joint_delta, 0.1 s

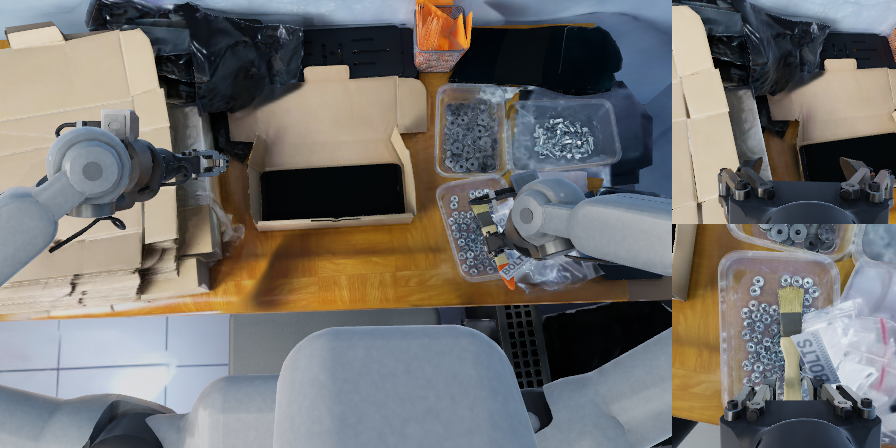R joints 72 38 -142 124 138 -27 29, 299 -296 46, 1 1 -100, 23 -97 -1, 34. L joints 130 16 -97 -122 -148 40 -49, 424 202 220, 35 -29 -89, -13 -96 26, 88. Camera 91 1 1241, 21 0 -98, -2 -100 0

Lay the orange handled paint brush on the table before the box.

R488508499495498506496496 L500500500500500500500501
